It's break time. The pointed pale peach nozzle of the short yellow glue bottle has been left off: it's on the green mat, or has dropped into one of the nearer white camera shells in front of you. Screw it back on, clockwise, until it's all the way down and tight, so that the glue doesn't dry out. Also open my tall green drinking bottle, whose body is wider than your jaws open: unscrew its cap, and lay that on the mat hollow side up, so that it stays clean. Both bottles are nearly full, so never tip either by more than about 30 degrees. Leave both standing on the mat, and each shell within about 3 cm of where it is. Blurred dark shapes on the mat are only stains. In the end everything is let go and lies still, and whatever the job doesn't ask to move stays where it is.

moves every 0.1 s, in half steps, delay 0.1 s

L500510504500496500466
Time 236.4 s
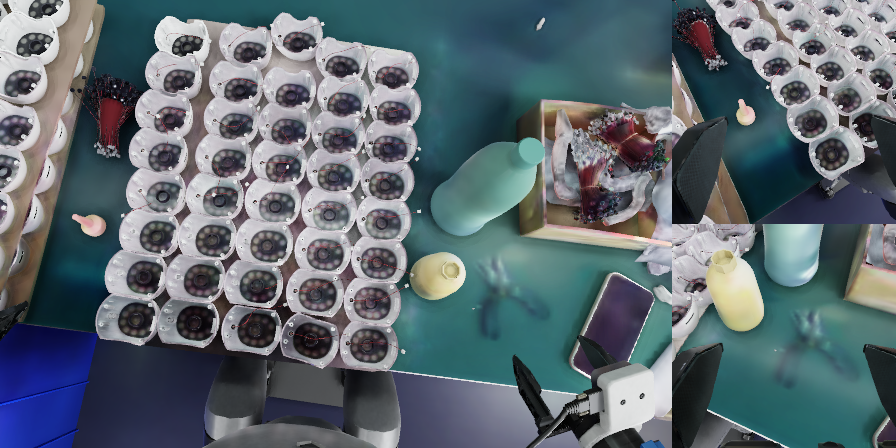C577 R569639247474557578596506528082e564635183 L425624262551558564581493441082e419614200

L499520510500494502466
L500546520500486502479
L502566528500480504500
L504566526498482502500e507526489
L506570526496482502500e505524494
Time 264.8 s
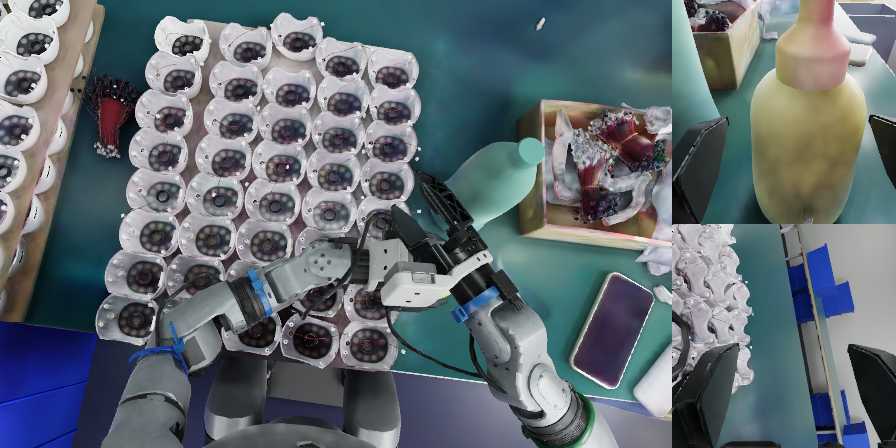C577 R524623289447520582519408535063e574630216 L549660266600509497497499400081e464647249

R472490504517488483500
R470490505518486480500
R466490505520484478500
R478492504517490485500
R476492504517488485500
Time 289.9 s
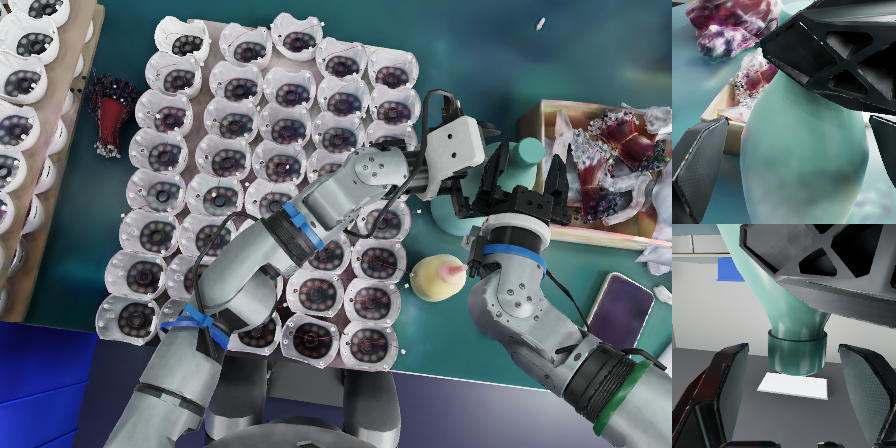C577 R561616300536522591407499537052e571586227 L561627294598513515515496401081e481622261

R502502504 L510510499
L506508499
L502506498
L504504496
L504504496
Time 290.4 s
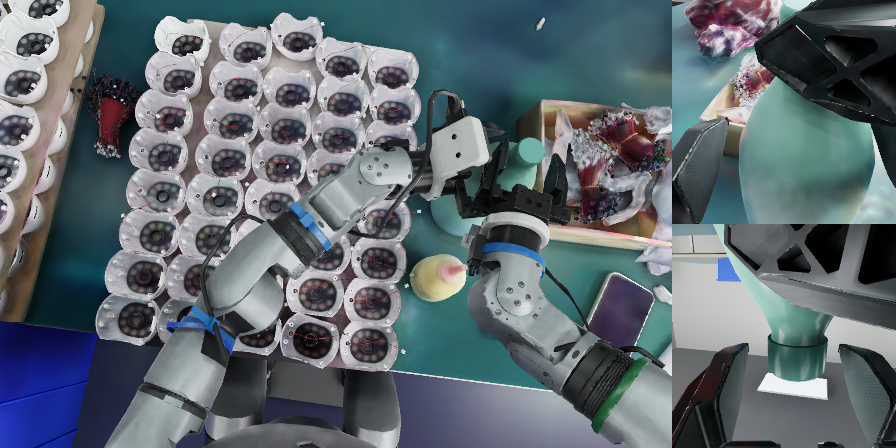C577 R561616300536522591407499537052e571586227 L562628295598513515515497401081e483621260

L504506496
L502504496
L502502496
hold
hold
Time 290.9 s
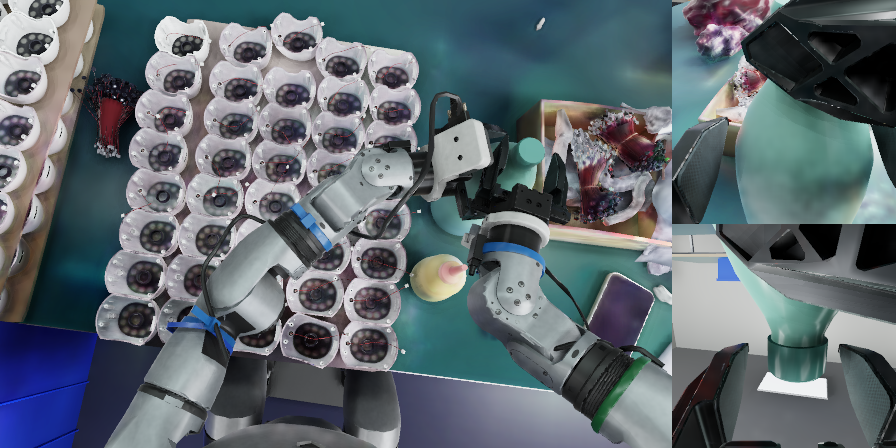C577 R561616300536521591407499537052e571586227 L562628294598513514515498401081e483621260

hold
hold
R500500500500500500463 L500502500498500500474
R500500500500500500463 L500502500498500500474
R500500500500500500477 L498502502498500500484
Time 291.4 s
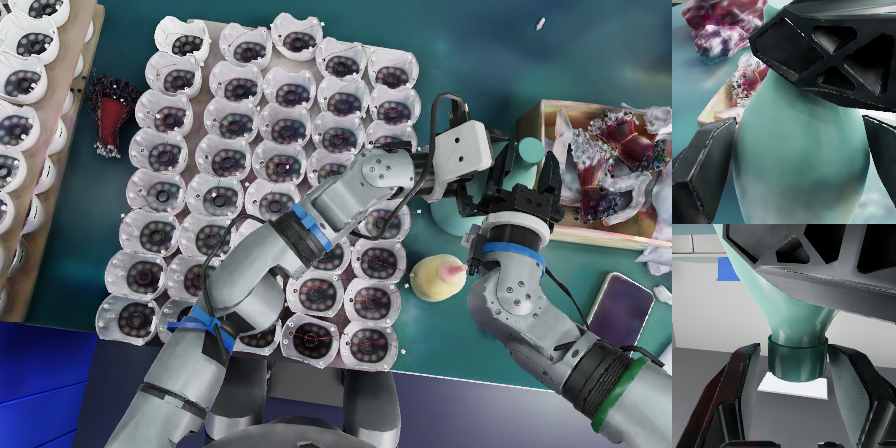C577 R561616300535521591407499536034e571586227 L562628294598514514514499401072e483621260

R500500498500500500486 L498500502500500500485
R500500498500500500486 L498502502500498500485
R500500500500500500486
hold
hold
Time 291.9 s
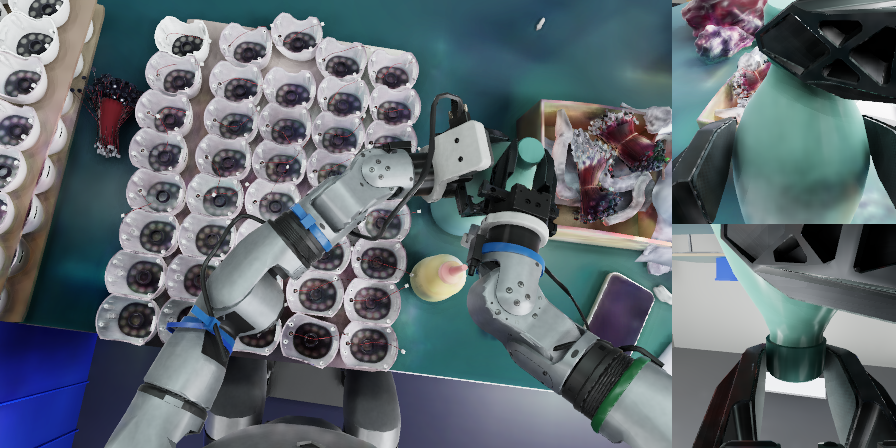C577 R561616300535521591407499536030e571586227 L562628294598513514514499401071e483622260

hold
hold
R498500500500486500490
R498500500500470500490
R498500500500458500490
R494500501500454498490
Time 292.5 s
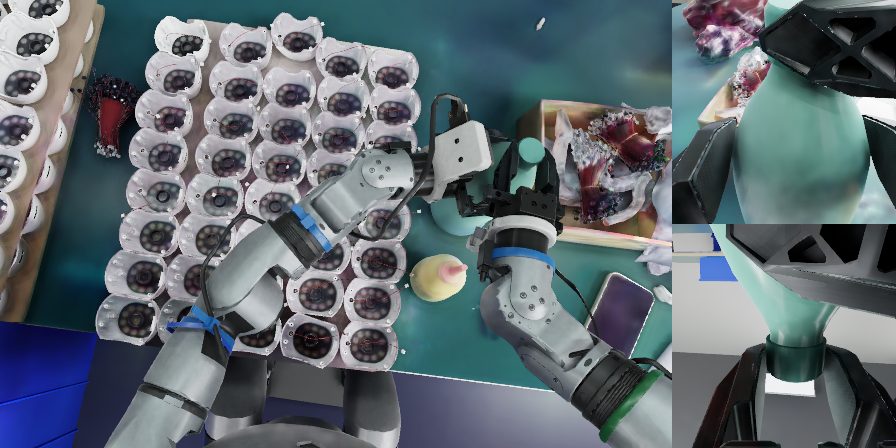C577 R561616300525521595403498526030e573587223 L562628294598513514515499401071e483622260

R492500501500454498490
R494500501500456498490
R496500500500456500490
R494500501500456500490
R496500498500456500490
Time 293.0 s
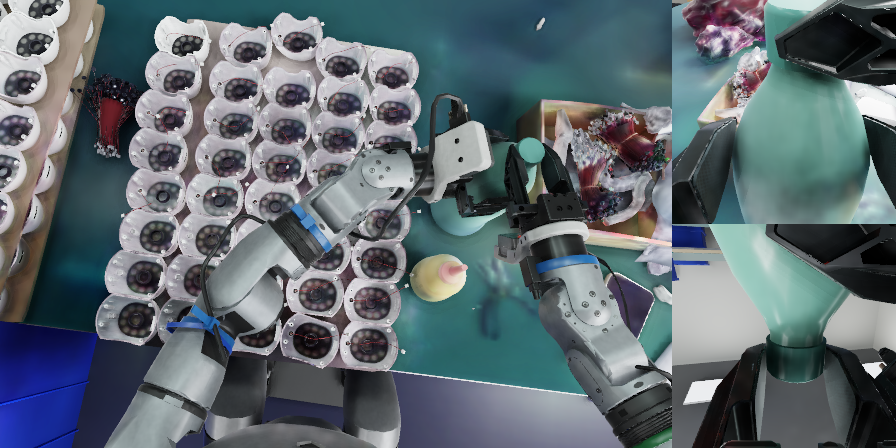C577 R560616301492521597400498492030e575589216 L562628294598513514514499401071e483622260

R498500498500456500490
R498498498500454500490
R500498498500456500490
R500498498500456502490
R500498498500458502490
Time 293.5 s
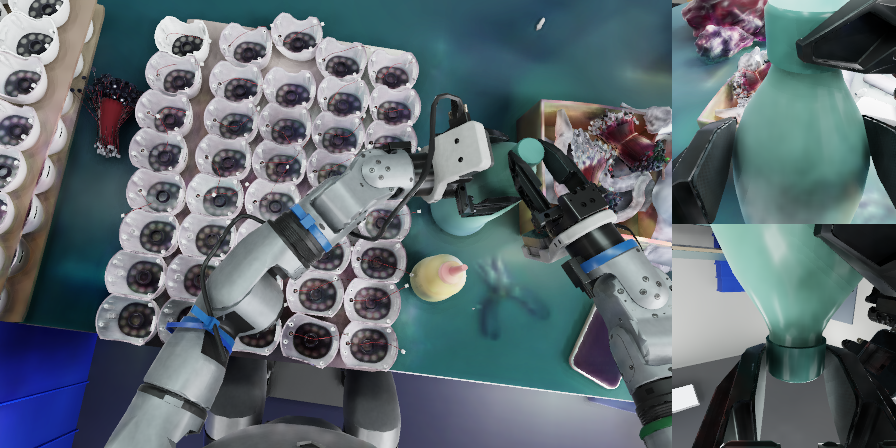C577 R558616301459521589409499459030e575590218 L562628294598513514514499401071e483622260

R500498498498458502490
R502496498498458502490
R504494498498458504490e494526549
R504496496498458504490e491534553
R502494498498458504490
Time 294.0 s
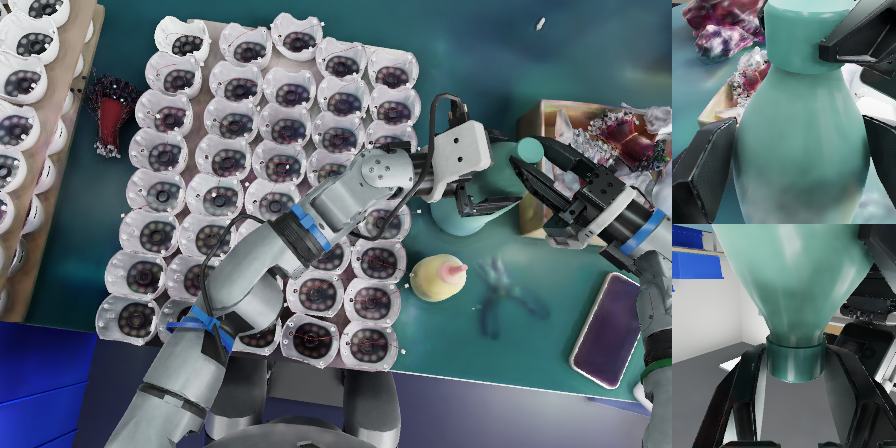C577 R557616301432521570428499430030e573593228 L562628294598513514514499401071e483622260

R504494498498460502490
R506494497498476502490
R510492497500492502490
R504492496 L504500496
R504490498 L504500498
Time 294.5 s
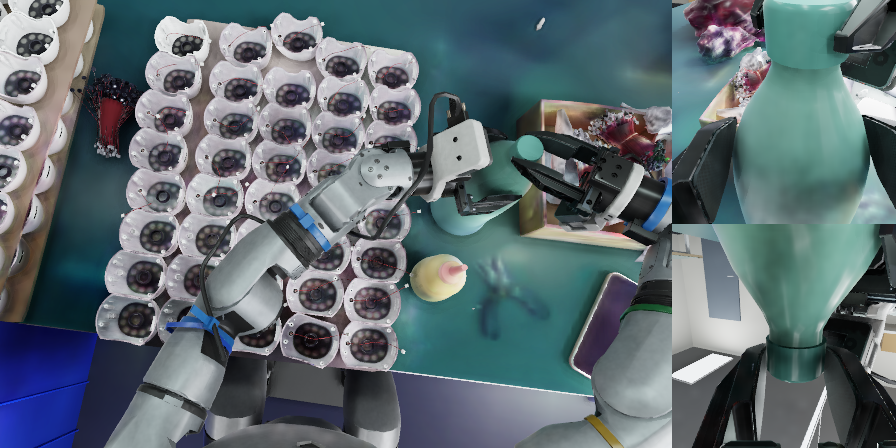C577 R556616301418521553445498416030e570599238 L562628294598513515515498401071e483622260

R502488498
R502486498
R500484498
R502482498
R502482498
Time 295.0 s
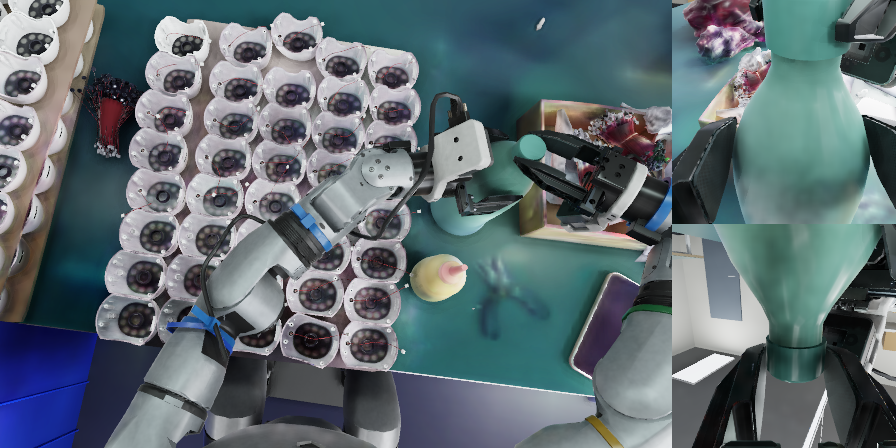C577 R556615301418521554445497417030e570599238 L562628294598513514515499401071e483622260

R502482498
R500484498
R500488498
R500490498
R500492498
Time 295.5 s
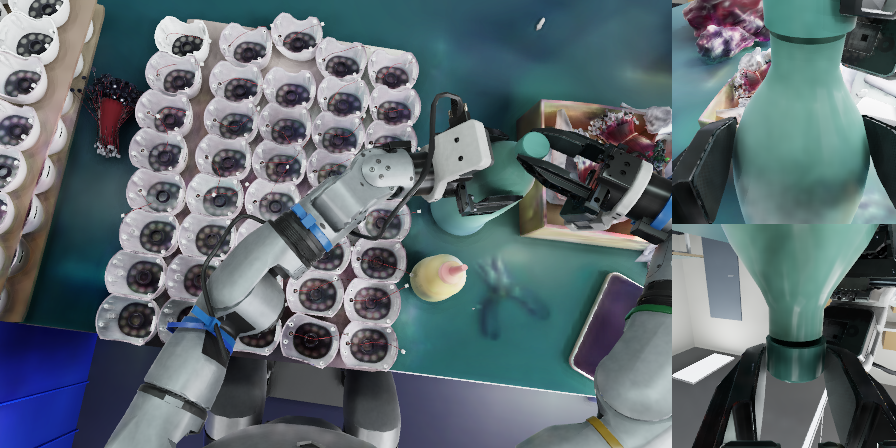C577 R556614301418521554445497417030e569598238 L562628294598513514515499401071e483621260

R500492498
R500490498
R500492498
R500494498
hold
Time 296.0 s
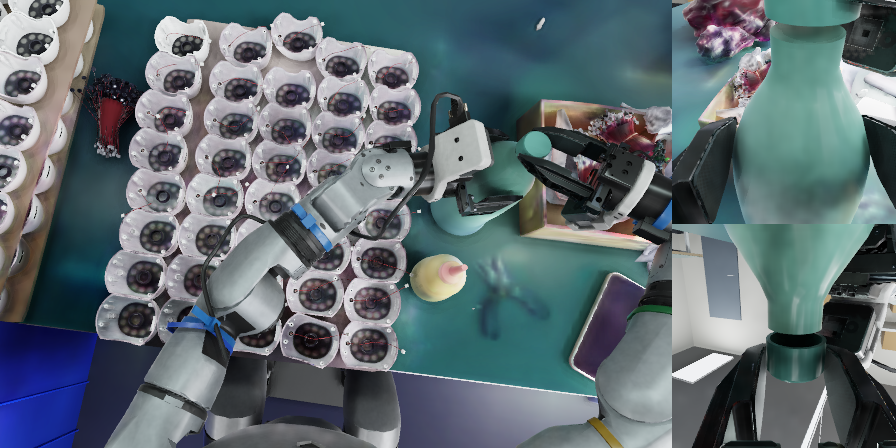C577 R556613301418521553445498417030e569598238 L562628294598513514515499401071e483621260

hold
hold
R506498499
R508498497
R519496492496506504490
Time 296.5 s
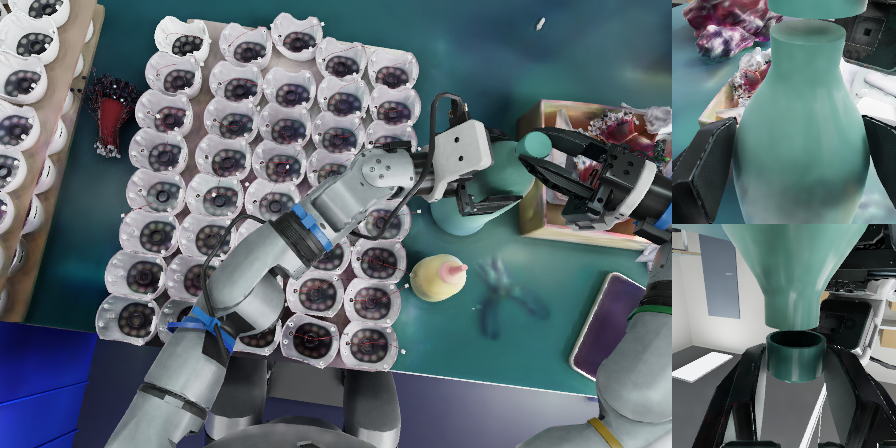C577 R556612301417520553446497416030e570598238 L562628294598513514515499401071e483621260

R527496490495510508490
R533494485493512511490
R531496485493512511490
R533496485493514511490
R531496485493512509490
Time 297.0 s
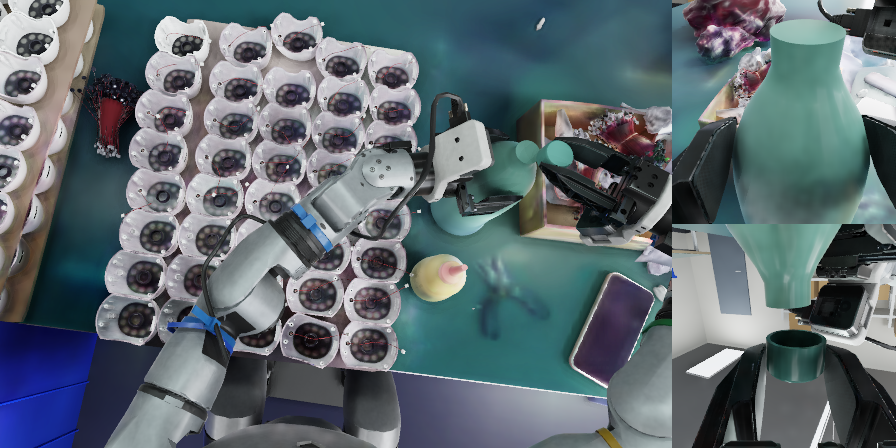C577 R562611297419518557441491420030e571597235 L562628294598513514515499401071e483621260

R527506490487518517490
R525512492484526523490
R524520494478528530490
R516526497475524532490
R516524501477524534490
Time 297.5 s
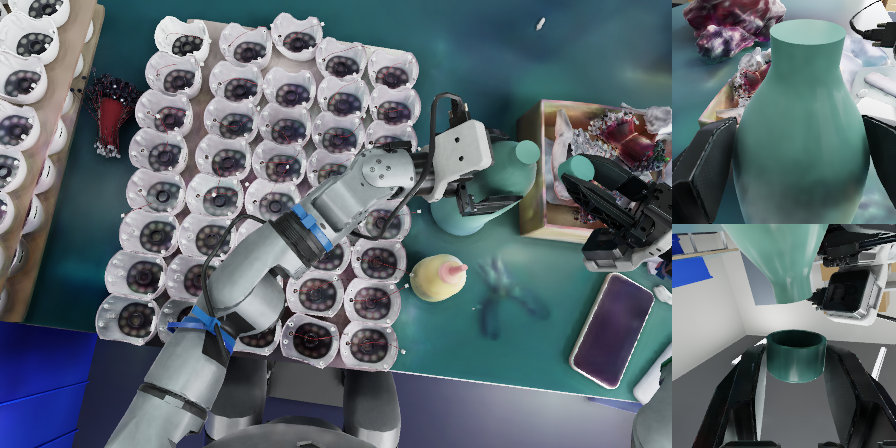C577 R567612295427513567433473431030e574596228 L562628294598513514515499401071e483621260

R522524498475526534490e512510473
R518526498475524534490
R514522501477522534490
R508518503479520534490
R512522501477522536490
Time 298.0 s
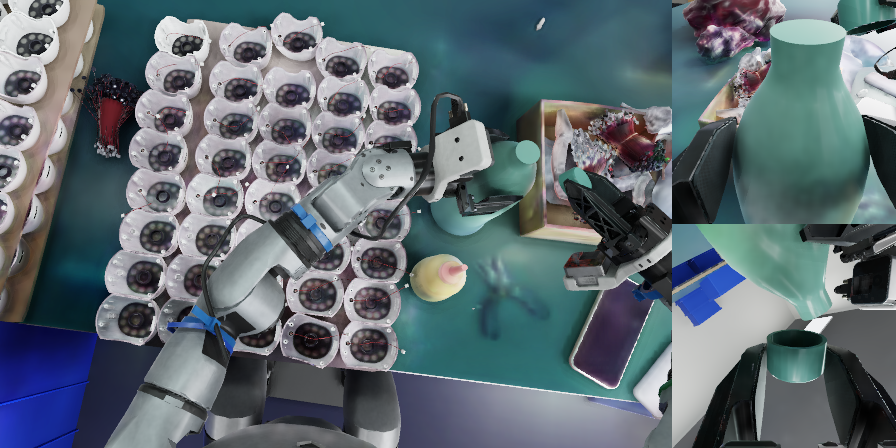C577 R571619294437509577433444451030e576597223 L562628294598513514515499401071e483621260

R514524501475522534490
R514526499475522534490
R512528499473522534490
R512528497473522534490
R512528497473520534490
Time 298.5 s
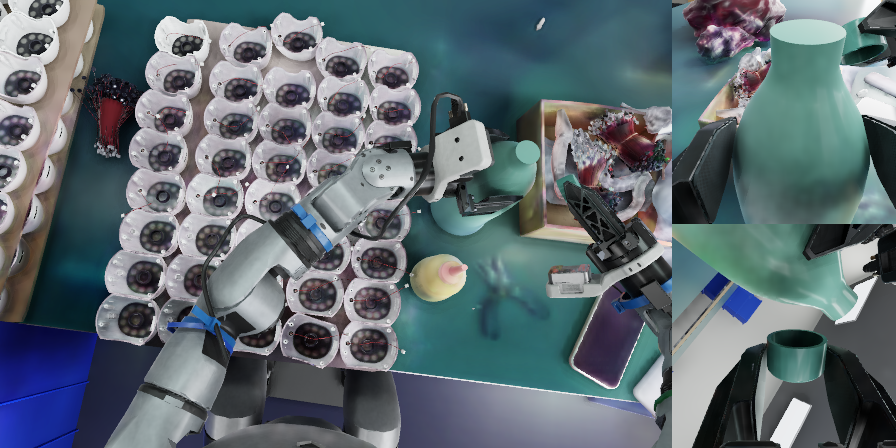C577 R572624293447509584445421474030e577597221 L562628294598513514515499401071e483621260

R512530495473520536490
R512530495471520537490
R511530493471520535490
R509530493471520535490
R509530491471518535490
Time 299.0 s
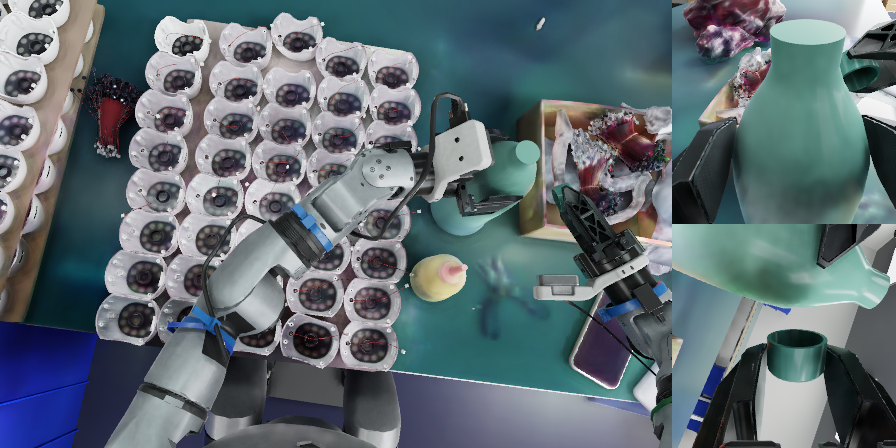C577 R573630292456514588466406498030e577597220 L562628294598513514515499401071e483621260

R507530489471518537490
R509532489471518537490
R507532487471518537490
R505532488473516536490
R501534488471514539490
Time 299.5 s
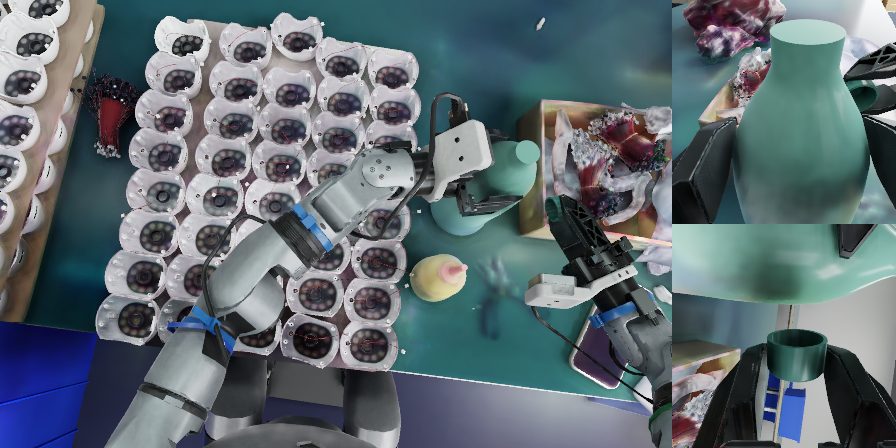C577 R574636290462522590493402521030e577597219 L562628294598513514515499401071e483621260

R503534488471514537490
R499534488471512539490
R497534488473512538490
R495536486473512538490e503516494
R497534486473512538490e505516492
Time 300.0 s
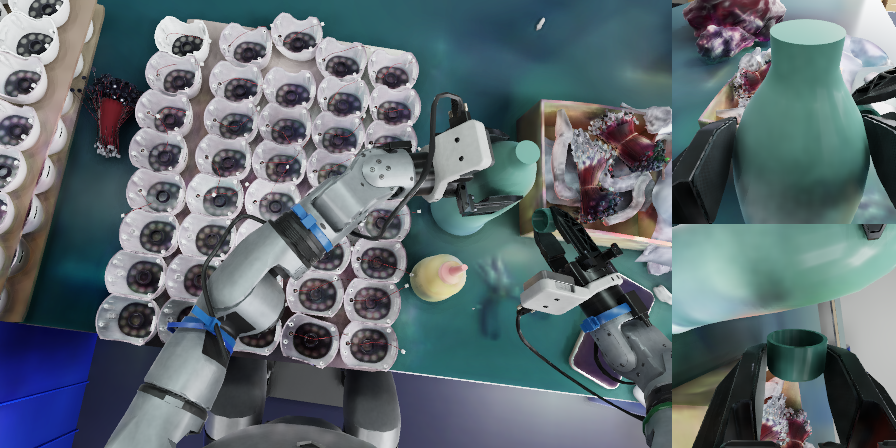C577 R573644287463531588522411540030e578599219 L562628294598513514515499401071e483621260

R494516495484508525490
R492506501488506525490
R491522491482508530490
R497520490484508525490
R499524488482508526490
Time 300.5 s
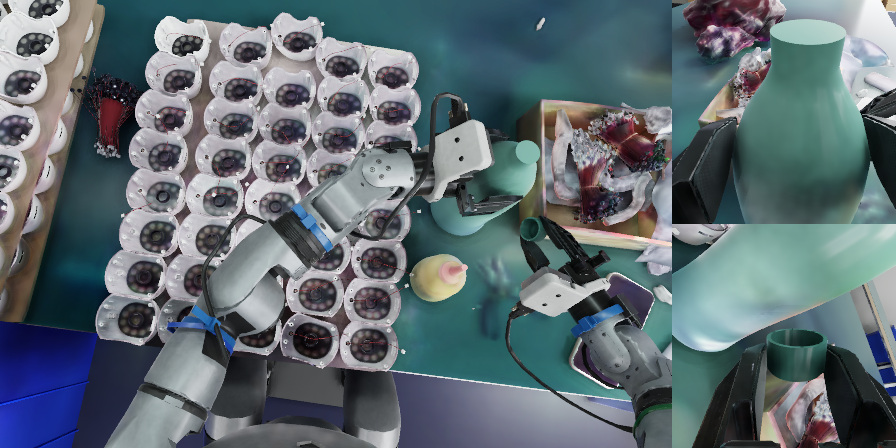C577 R571648285462534586544425550030e578602219 L562628294598513514515499401071e483621260

R495528484478508530490
R495526486482506524490
R497524486482508526490
R495528484480508530490
R497526484482508526490
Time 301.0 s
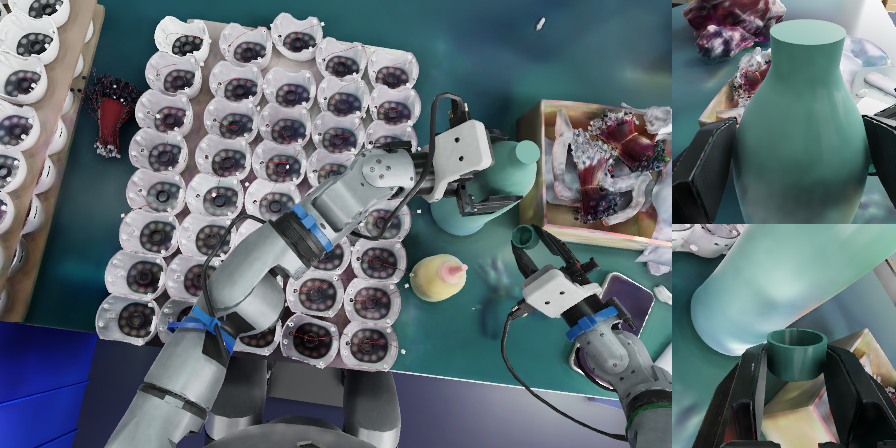C577 R570653283459538583559441556030e578603219 L562628294598513514515499401071e483621260

R499524486482508526490
R496528482480508530490
R499524484484508525490
R501524484484508527490
R499526484480508528490
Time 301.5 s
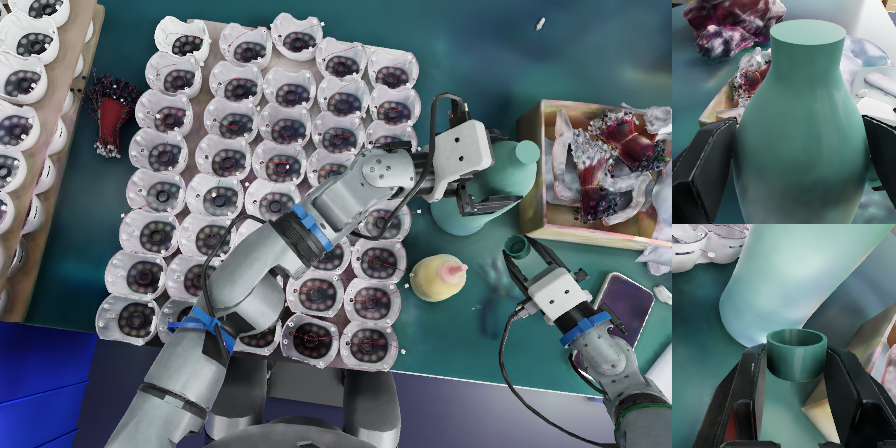C577 R569657280456539581572462558030e579606219 L562628294598513514515499401071e483621260

R501524486482508524490
R505522486484510523490
R500526482482508524490
R502526482482508524490
R501518488487506517490
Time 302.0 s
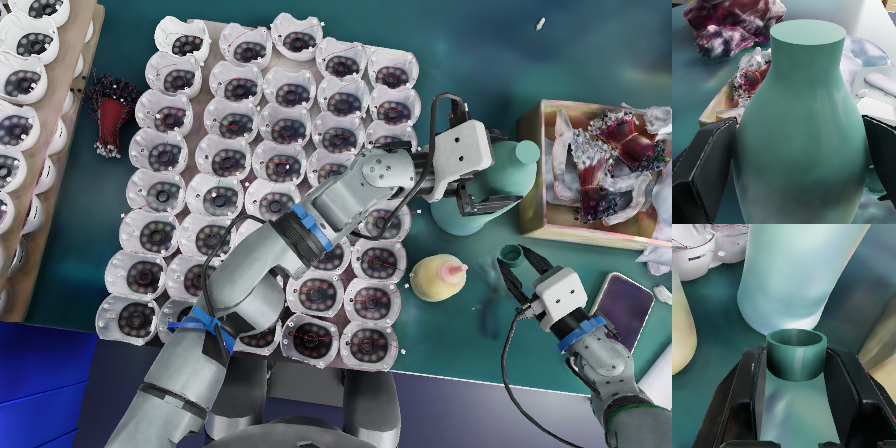C577 R569661278454540579581483556030e579609220 L562628294598513514515499401071e483621260

R501518488489506515490
R501518488491504513490
R501520488489504515490
R501516490491504511490
R503514492493504507490
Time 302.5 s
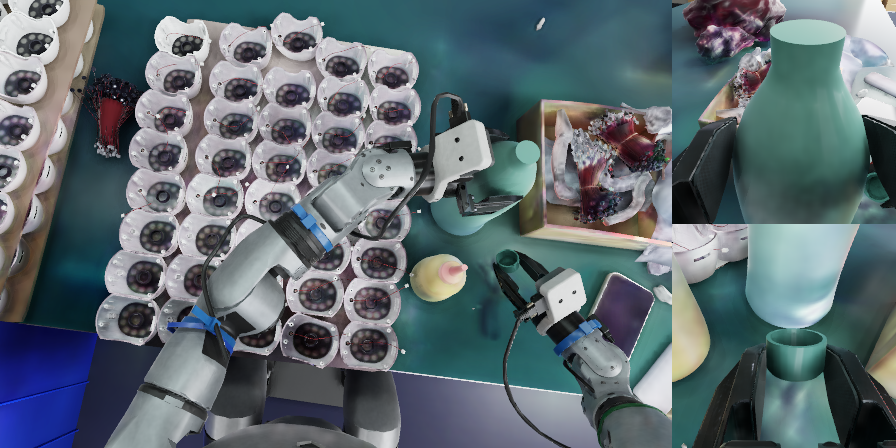C577 R568664276452540578584495554030e579611220 L562628294598513514515499401071e483621260

R501516490495502506490e503510488
R501516490495502506490e503514486
R501512494496500504490
R496506498
R497512492496498502490
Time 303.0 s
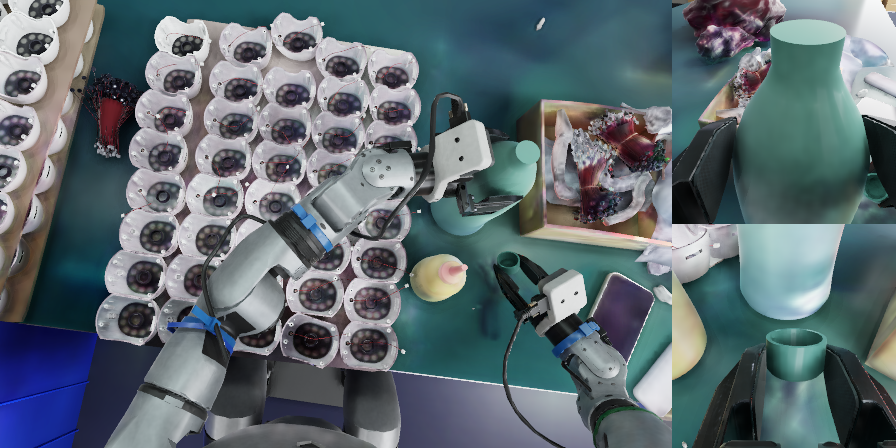C577 R569666276453539579586500551030e579613218 L562628294598513514515499401071e483621260

R499514490
R499514490
R501514492494500503490
R503510492
R503510492
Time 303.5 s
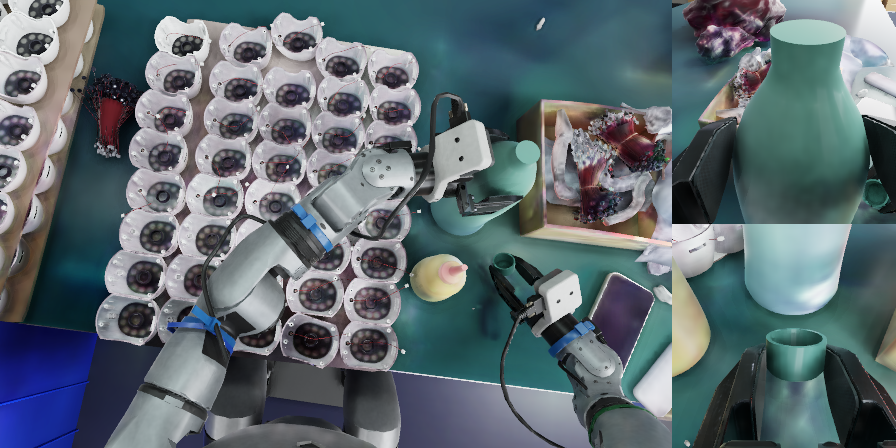C577 R568668276451540578585502552030e578614219 L562628294598513514515499401071e483621260

R501512492
R501514492
R503514492496502502490e501512486
R503512492e501512486
R499508494
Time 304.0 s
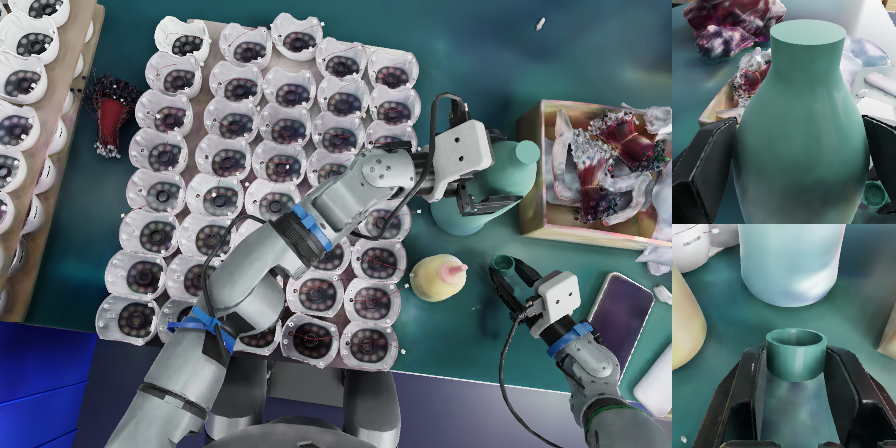C577 R569670275453540578586504550030e578616218 L562628294598513514515499401071e483621260

R498502498
R497506492
R497506492
R497506492
R499504494
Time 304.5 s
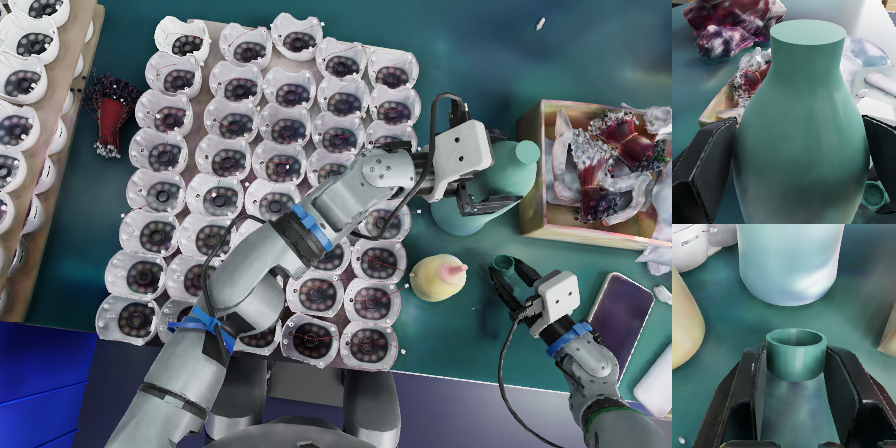C577 R569670276452540578586504550030e578617217 L562628294598513514515499401071e483621260

R499504494
hold
hold
hold
hold
